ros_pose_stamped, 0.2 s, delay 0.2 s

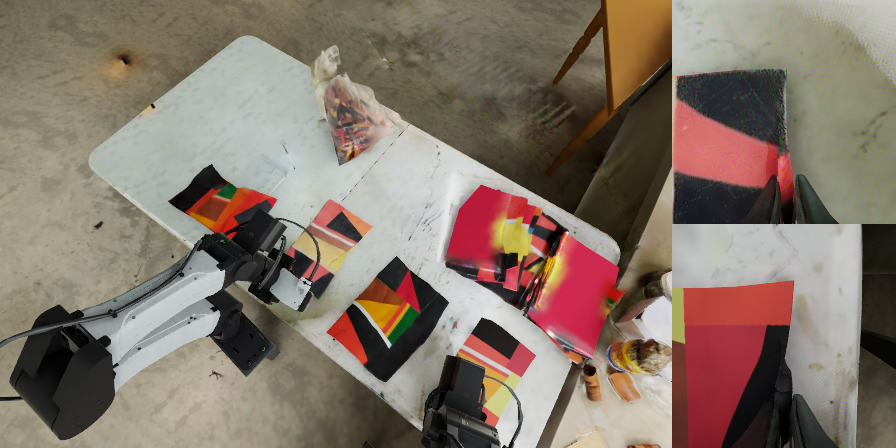R 168 -234 35, 19 -32 -93, -98 -10 -17, 9. L 155 185 24, 29 -34 -89, -95 -21 -23, 9. Camera 63 -25 787, 31 29 -90, 68 -74 0
right_pose: {position: {x: 0.1683, y: -0.2341, z: 0.0349}, orientation: {x: 0.718, y: -0.669, z: 0.183, w: 0.055}}
right_gripper: {position: 0.0089}
left_pose: {position: {x: 0.1554, y: 0.1852, z: 0.0236}, orientation: {x: 0.745, y: -0.626, z: 0.227, w: 0.035}}
left_gripper: {position: 0.0091}

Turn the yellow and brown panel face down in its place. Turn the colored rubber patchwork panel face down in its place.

right_pose: {position: {x: 0.1652, y: -0.2342, z: 0.0231}, orientation: {x: 0.723, y: -0.664, z: 0.177, w: 0.062}}
right_gripper: {position: 0.0064}
left_pose: {position: {x: 0.1555, y: 0.1852, z: 0.0236}, orientation: {x: 0.746, y: -0.625, z: 0.227, w: 0.035}}
left_gripper: {position: 0.0066}
